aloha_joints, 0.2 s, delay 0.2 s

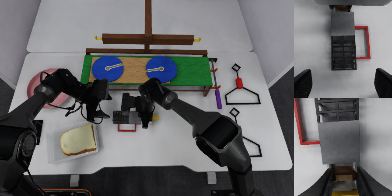R joints 42 128 -99 2 62 -46, 339 1 56, 1 9 -100, 100 -7 1, 28. L joints -5 109 -72 -37 62 105, 342 144 120, -3 -53 -85, -100 5 0, 71. Camera 13 6 849, 45 -2 -89, -1 -100 2
[-0.086, 1.895, -1.261, -0.652, 1.078, 1.834, 0.71, 0.726, 2.233, -1.722, 0.037, 1.076, -0.807, 0.28]

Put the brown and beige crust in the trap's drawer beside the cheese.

[-0.086, 1.895, -1.261, -0.652, 1.078, 1.834, 0.72, 0.734, 2.222, -1.723, 0.048, 1.079, -0.813, 0.18]
